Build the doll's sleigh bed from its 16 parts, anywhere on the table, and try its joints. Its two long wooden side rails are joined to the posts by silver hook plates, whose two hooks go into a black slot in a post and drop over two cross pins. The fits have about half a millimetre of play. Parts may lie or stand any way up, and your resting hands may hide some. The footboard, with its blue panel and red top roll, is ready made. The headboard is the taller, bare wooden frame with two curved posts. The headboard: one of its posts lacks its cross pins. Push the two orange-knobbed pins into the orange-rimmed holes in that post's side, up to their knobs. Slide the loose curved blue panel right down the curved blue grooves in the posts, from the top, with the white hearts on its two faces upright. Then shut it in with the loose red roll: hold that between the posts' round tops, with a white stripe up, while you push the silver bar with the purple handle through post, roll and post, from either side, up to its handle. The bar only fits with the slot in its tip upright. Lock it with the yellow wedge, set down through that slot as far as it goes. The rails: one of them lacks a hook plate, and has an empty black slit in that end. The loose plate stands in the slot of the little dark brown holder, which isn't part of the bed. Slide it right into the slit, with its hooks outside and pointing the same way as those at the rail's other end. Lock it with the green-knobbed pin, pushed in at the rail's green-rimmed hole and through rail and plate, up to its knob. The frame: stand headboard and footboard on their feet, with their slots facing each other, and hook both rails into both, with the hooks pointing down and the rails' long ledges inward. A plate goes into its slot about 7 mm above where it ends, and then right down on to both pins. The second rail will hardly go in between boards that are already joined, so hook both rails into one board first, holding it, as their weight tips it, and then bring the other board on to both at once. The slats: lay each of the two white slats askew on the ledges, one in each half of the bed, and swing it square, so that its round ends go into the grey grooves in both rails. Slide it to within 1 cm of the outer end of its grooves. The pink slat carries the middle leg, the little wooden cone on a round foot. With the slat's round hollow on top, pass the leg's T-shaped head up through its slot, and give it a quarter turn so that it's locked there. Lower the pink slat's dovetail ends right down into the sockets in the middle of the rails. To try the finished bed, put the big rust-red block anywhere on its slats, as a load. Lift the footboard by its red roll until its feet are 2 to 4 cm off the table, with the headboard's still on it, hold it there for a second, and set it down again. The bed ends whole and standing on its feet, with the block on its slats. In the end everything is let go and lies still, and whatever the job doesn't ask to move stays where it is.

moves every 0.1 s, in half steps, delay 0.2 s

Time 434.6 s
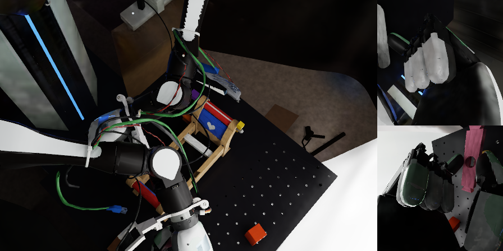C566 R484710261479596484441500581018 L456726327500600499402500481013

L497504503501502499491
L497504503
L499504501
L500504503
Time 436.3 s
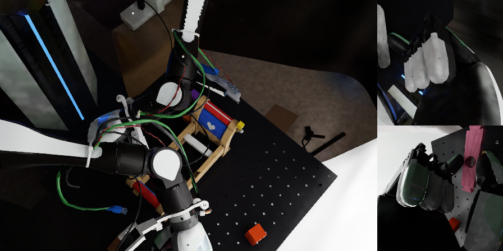C566 R484711261479596484441500581018 L456726327500600500402500482013

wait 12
R497500500
R496500498
R496500498
hold
hold
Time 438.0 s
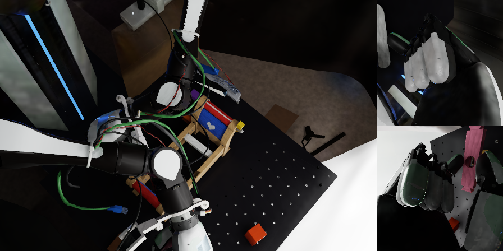C566 R484712261479596484441500581018 L456726327500600500402500482013

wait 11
R503502500
hold
R503502500
R500504500
R500506500
R501506501
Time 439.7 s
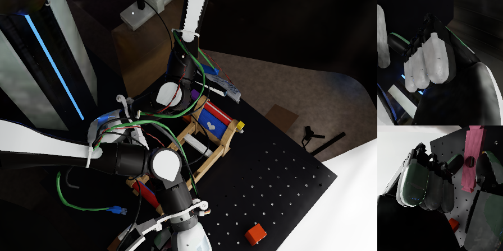C566 R484712261479596484441500581018 L456726327500600500402500482013

R501508501
R500506500
R499506501
R500506503
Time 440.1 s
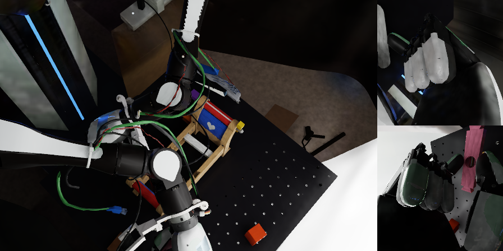C566 R484712260479596483441501581018 L456726327500600500402500482013

R500506503
R500506503
R499506501
R499506501
R499506501
R499506501
R500504503
R500504503
R499504501
R499504501
R499502501
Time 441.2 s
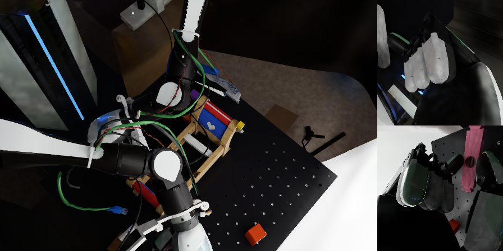C566 R484712260479596483441501581018 L456726327500600500402500482013

R499500501
R498498504
R500496506
R500496503
R501494501
R504484496494498500490
R506484494494498500490
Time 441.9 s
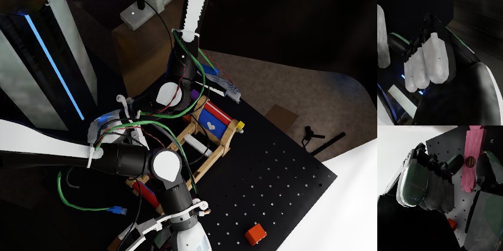C566 R483714262478597486442499581018 L456726327500600500402500482013

R506484494
R504484496
R503488497
R503492497
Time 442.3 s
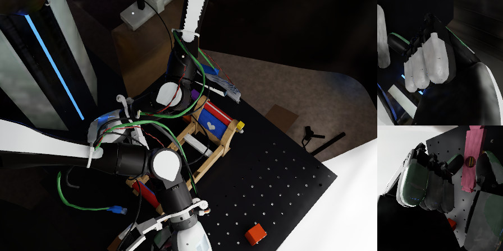C566 R483714262478596485441499581018 L456726327500600500402500482013

R502496496
R500498497
hold
hold
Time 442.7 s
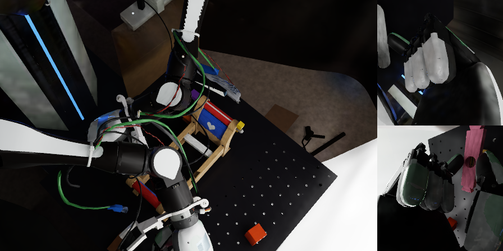C566 R484713262479596484441500580018 L456726327500600500402500482013

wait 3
R499502499
R499506499
R499508499
R499508499
R501510501
R501512501
R501512504
R500510506
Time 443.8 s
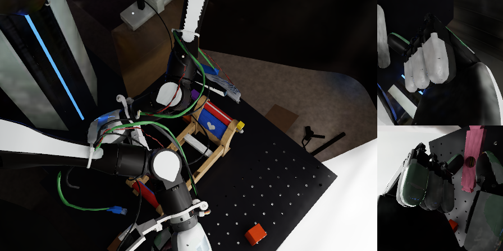C566 R483714261478596483441501581018 L456726327500600500402500482013

R500508506
R500508506
R501510507
R500510508
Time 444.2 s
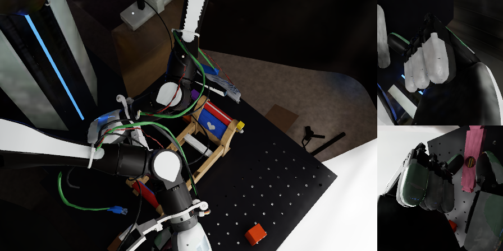C566 R484715261479596483441501581018 L456726327500600500402500482013

R498510507
R498510507
R497508506
R498508507
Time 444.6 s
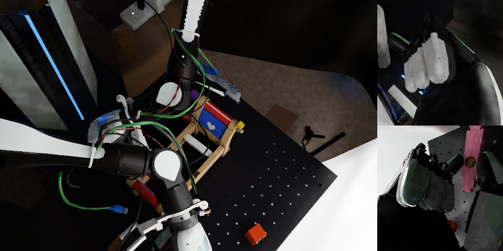C566 R484715261479596482441502581018 L456726327500600500402500482013

R498508504
R498510504
R498508504
R500508506
R498508504
R498506504
R498506504
R498506504
R498506504
R500504503
R500504503
R500504503
R500504503
R499504501
R500504503
R499504501
R499504501
R500504503
R500504503
R500504503501496499490
R498506504503494500490
R498508504504490499490
R500508506504488499490
R498508507506482500490
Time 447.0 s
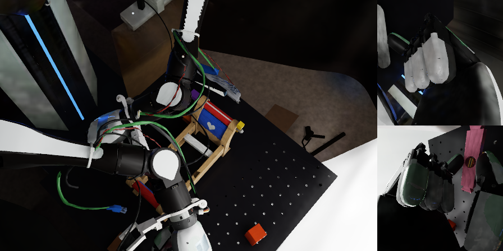C566 R484715261479596481439502579018 L456726327500600500402500482013

R498508504504480502490
R498508504506476500490
R497508506504474499490
R497508506506474500490
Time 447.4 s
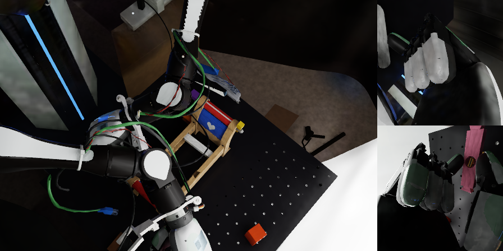C566 R484715261481596479431502572018 L456726327500600500402500482013

R497508506506474500490
R497508506506472500490
R497508506506472500490
R498508507506472500490
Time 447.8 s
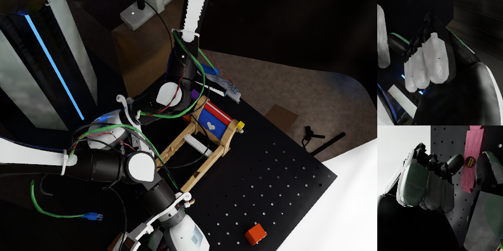C566 R484715260484596477420501559018 L456726327500600500402500482013

R497508508506472503490
R497508508506472503490
R498508510507474502490
R498508510507474502490
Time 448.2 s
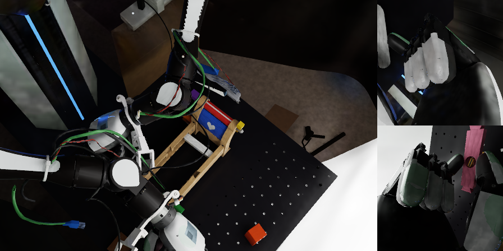C566 R484715260487596475410500544018 L456726327500600500402500482013

R498506510506472503490
R498506510506472503490
R498508510507472502490
R498508510506472503490
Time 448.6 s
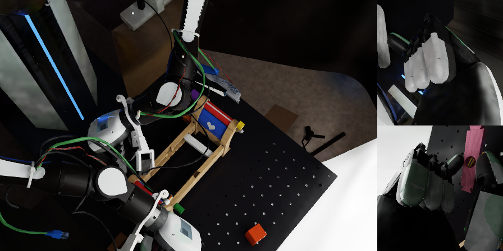C566 R484715260490596474404498528018 L456726327500600500402500482013

R498506510506472503490
R500506511506474503490
R498506510506474503490
R500508508506474503490
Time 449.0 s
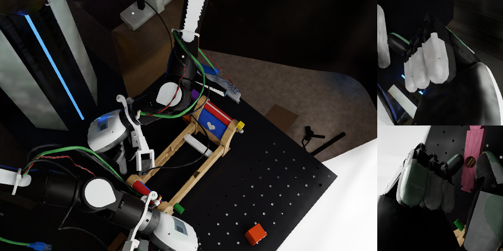C566 R484715260493596473401495511018 L456726327500600500402500482013

R498508507507474502490
R498506507506474500490
R498508507503472500490
R498508507501472499490
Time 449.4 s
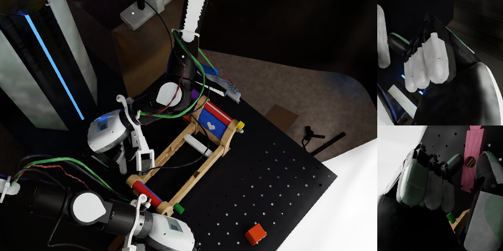C566 R484715260496597475400494494018 L456726327500600500402500482013

R497508506501472499490
R496508507500472500490
R497508506499472499490
R497508506497472500490
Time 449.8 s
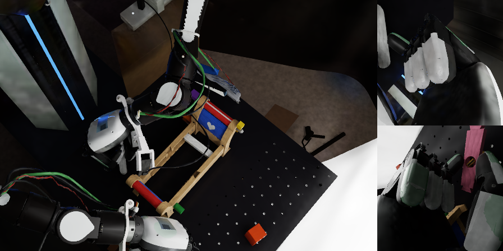C566 R484715260502597476403497476018 L456726327500600500402500482013

R497510506497472500490
R497510506497474500490
R497510503497474500490
R497510503496476501490
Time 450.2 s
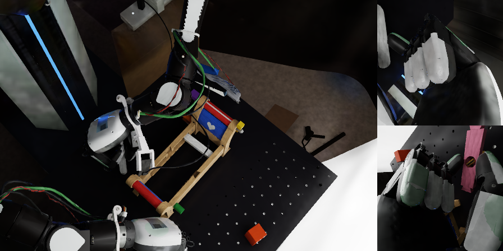C566 R484715260509597477408499461018 L456726327500600500402500482013

R499510501494480503490
R499510501493484504490
R499510501493486504490
R499510501493490504490
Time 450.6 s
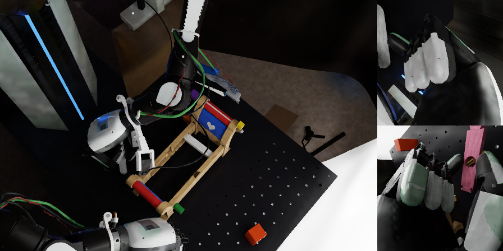C566 R483715260514597480413502450018 L456726327500600500402500482013

R499510501493494504490
R499510501491494505490
R499510501491494505490
R499510501493494504490
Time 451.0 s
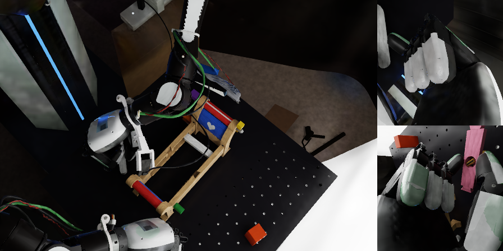C566 R483715260515597480415502448018 L456726327500600500402500482013

R500510503496498504490
R500510503496498504490
R500510503496498504490
R500510503496496504490
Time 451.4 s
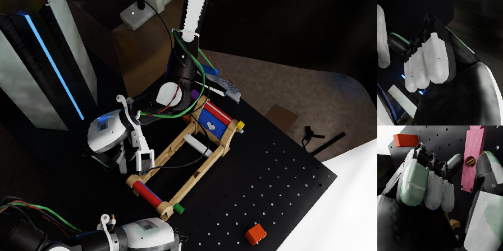C566 R483715260515597480416502446018 L456726327500600500402500482013

R500510503496496504490
R500510503496498504490
R499510501493498504490
R499510501493498504490
R500510503496498504490
R500510503496498504490
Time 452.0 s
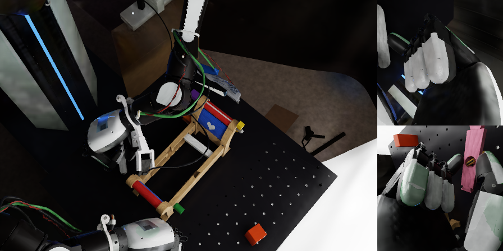C566 R483715260515597480416502446018 L456726327500600500402500482013

R499510501496498504490
R500504500 L501484501
R502500496497498500490 L501466501
R503492492497502500490 L514448498
R503486489496506501490 L526434492
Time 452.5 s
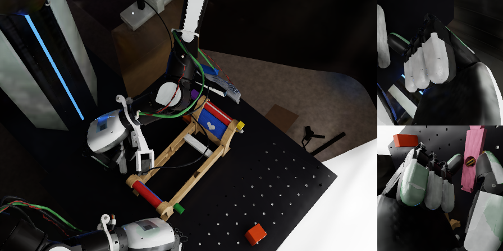C566 R483715260515597480415502447018 L456725328501600501402501482013

R506484489493514501490 L547426483493496501491
R507480487493522498490 L561430480492494500491
R506478486493522498490 L560442484494494500491
R506482486493522498490 L564450475497494500491
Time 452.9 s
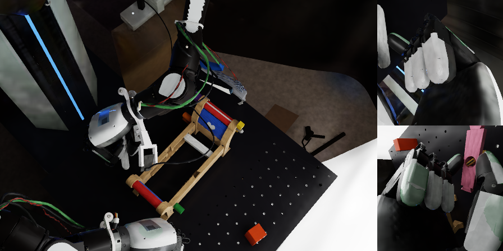C566 R484715260512597480412501453018 L459717327501600501402501483013

R506484486494524497490 L570454466497494500491
R505484487494520497490 L560460465494494500491
R502490490493512498490 L559470458497494500491
R500492492493506498490 L556476457500494500491
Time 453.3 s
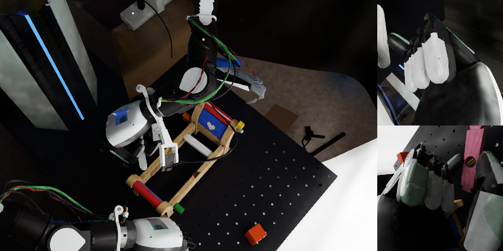C566 R484715260508598479406501467018 L471710324502600500402502480013

R499496493493504498490 L552478453499494499491
R499494490494502500490 L532480467497494500491
R499498493 L522486474
R497500494 L522490476496498501491
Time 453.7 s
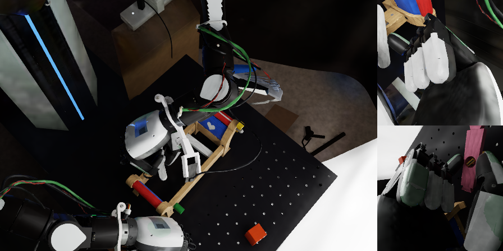C566 R484715261508597478404502471018 L481708317504600501403504476013

R497502494494502500490 L526490475
R497502497 L520488478
R496504498 L512494486499496501491
R496506498 L502498490
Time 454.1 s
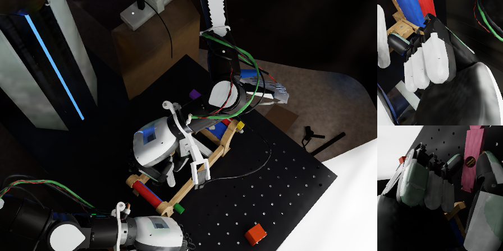C566 R484715261509597478404503471018 L485709314505600501403505476013

R496506498 L502502493
R496508501 L502502493
R496510501 L504506496
R494510500496496504490 L502500496
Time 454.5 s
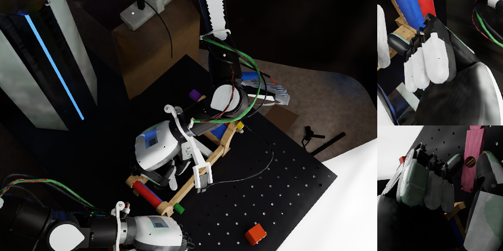C566 R484715261510597477404503471018 L486710313505600501403506475013

R496508501497492506490 L502494496
R497508500498486504490 L502488496
R497508500497482503490 L502488496
R496508498497478503490 L502488496
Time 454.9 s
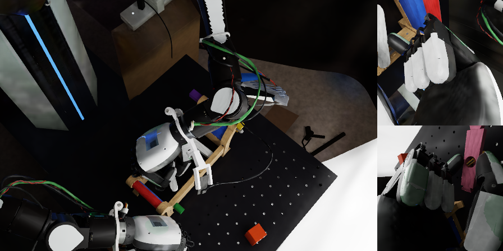C566 R484715261510597476406502467018 L486711313506600501403506475013

R497510500498476504490 L503488494
R497510500498474504490 L503490497
R499510499497474503490 L501494499
R497510497497474503490 L503496500
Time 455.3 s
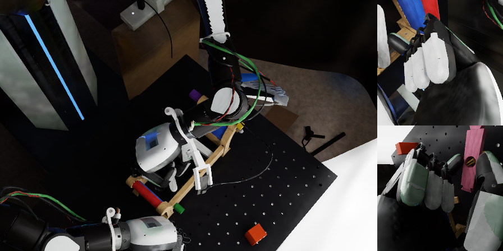C566 R484715261514597479411502454018 L486711313505600501403505475013

R496510498496474504490
R499510499496472504490
R497512497496472504490
R497512497496472504490
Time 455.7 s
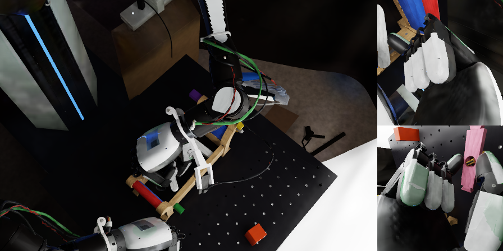C566 R483715261518597482420503440018 L486711313505600501403505474013

R497512497494472506490
R497512497493474504490
R499514496493476504490
R499514496494480506490
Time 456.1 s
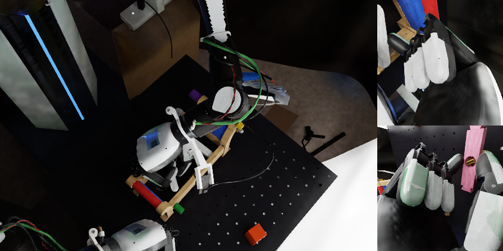C566 R483715261521597486432504427018 L486711313505600501403504474013

R499514496494482506490
R499514496491486505490
R499514496491490505490
R499512496491494505490
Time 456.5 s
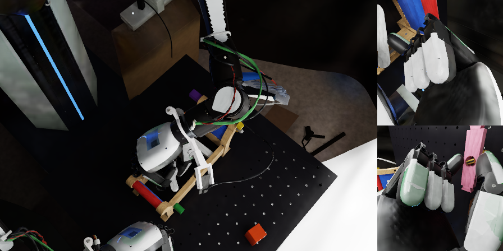C566 R483715262523597489441505419018 L486711313505600500403504474013

R499512496491496505490
R499512496491496505490
R499514496491498505490
R499514496491498505490
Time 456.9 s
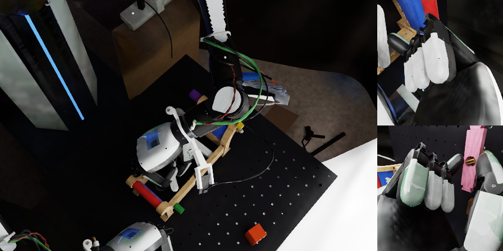C566 R483715262523597489443504418018 L486711313505600500403504474013

R499512496494498506490
R499512496494498506490
R499512496493500504490
R499512496493500504490
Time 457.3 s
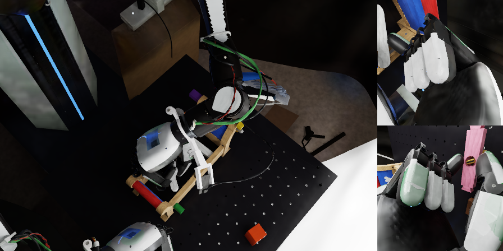C566 R483715262523597489444504417018 L486711313504600500403504474013

R499512496493500504490
R499512496494500503490
R499512496496500504490
R499512496494500506490
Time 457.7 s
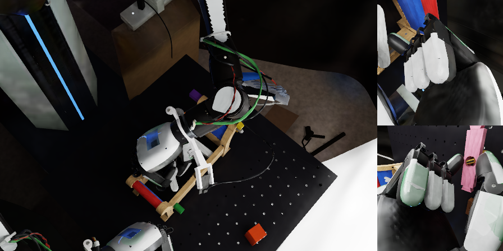C566 R483715262523597489444503417018 L486711313504600500403504474013

R499512496493500504490
R499512496493500504490
R497512497493498504490
R497512497496498504490
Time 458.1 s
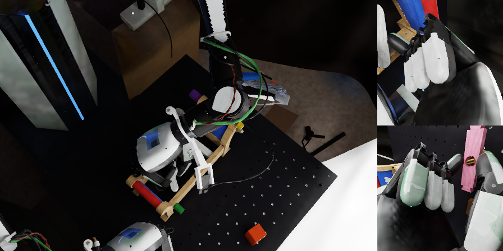C566 R483715262523597489444504417018 L486711313504600500403504474013

R499512496496500504490
R499512496494500506490
R497512494493500504490
R499512496493500504490
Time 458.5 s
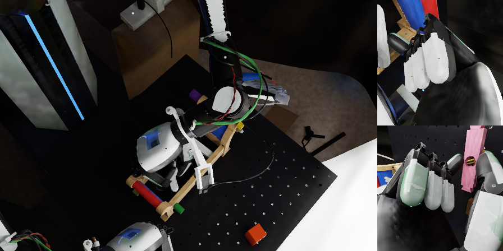C566 R483715262523597489444504417018 L486711313504600500403504474013

R499506493494500503490 L500502500498500507491
R502500490494502503490 L499506501495500513491
R503494489493508504490 L501510501495500513491
R505486487494514503490 L506516506498500510491
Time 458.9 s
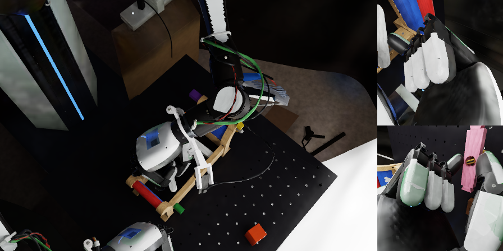C566 R483715262522597489444503417018 L485709312501600498403500475013

R503484483493526501490 L504518504500498506491
R503480480493536498490 L500518503
R500480480494542497490 L499522501
R496480482494542497490 L500524500501498501491
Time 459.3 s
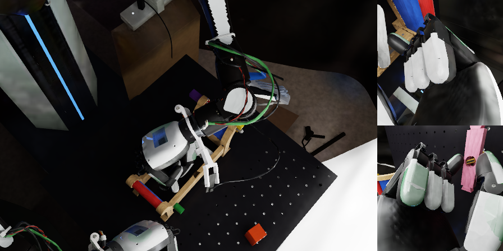C566 R485714261518597486434501425018 L487711312495600496404494474013

R495480483494542497490 L500524500
R495482483494542497490 L499524501501498499491
R495486483494544497490 L499518501
R496488482494544497490 L499510501
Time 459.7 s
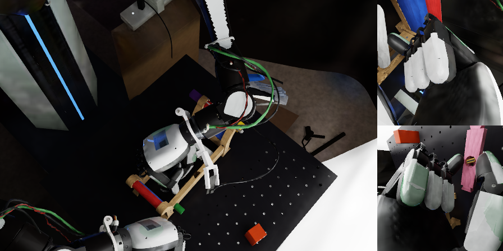C566 R485714261513597481416501445018 L487714312494600496404493473013

R495494489494536500490 L499506501
R490500493496528501490 L499506501
R490504496497518500490 L500506500
R487508495497512500490 L501506501
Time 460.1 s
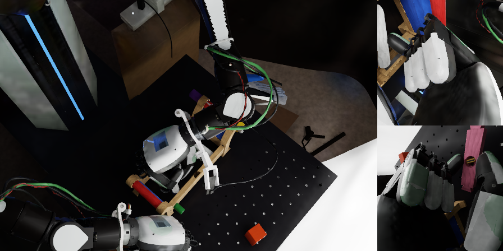C566 R486714261509597478405502468018 L487715312495600496404494472013

R486504488496508501490 L499504501
R485508490496506504490
R486510491497506503490
R485510490498506504490
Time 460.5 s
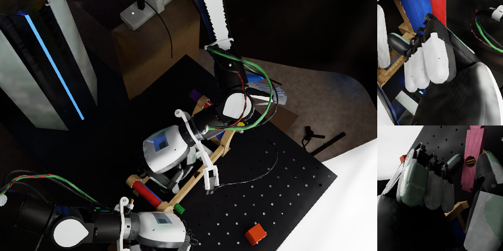C566 R485715263510597477404503472018 L487715312495600496404494472013

R486510488498500504490
R488508487498498504490
R486508488498492504490
R488508487498488504490
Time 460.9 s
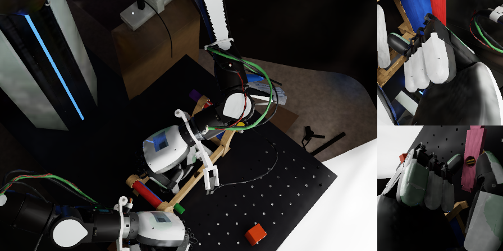C566 R485715263510597476405503470018 L487715312495600496404494472013

R488508487500484503490
R488508487500480503490
R488508487498478504490
R488510487498478504490
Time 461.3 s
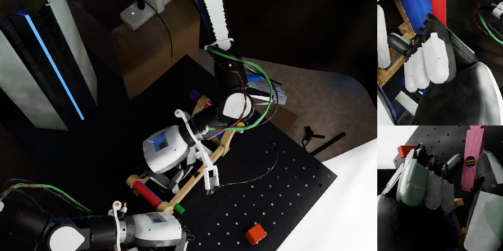C566 R485715263513597477409503459018 L487715312495600496404494472013

R488510487498478504490
R489510488498478504490
R489510488496476504490
R490510487496476504490
